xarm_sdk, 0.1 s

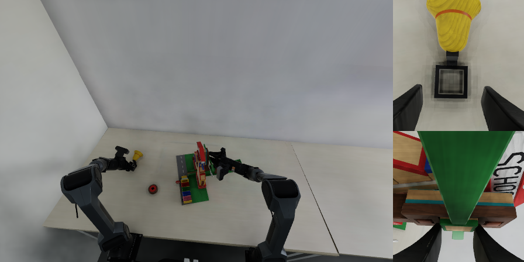R 418 -62 179, 48 85 -19, 25 7 96, 30. L 378 426 64, 50 -12 -86, -24 -97 0, 58. Camera -93 -7 906, 69 4 -72, 10 -99 3
right.set_servo_cartesian([418.1, -62.0, 179.3, 101.2, -10.4, 148.5])
right.set_gripper_position(258)
left.set_servo_cartesian([378.3, 425.7, 63.9, -179.8, -30.9, -13.7])
left.set_gripper_position(492)

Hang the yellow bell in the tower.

right.set_servo_cartesian([419.6, -64.2, 178.8, 101.2, -10.5, 148.1])
right.set_gripper_position(166)
left.set_servo_cartesian([380.7, 427.4, 50.9, -179.9, -30.5, -13.3])
left.set_gripper_position(498)
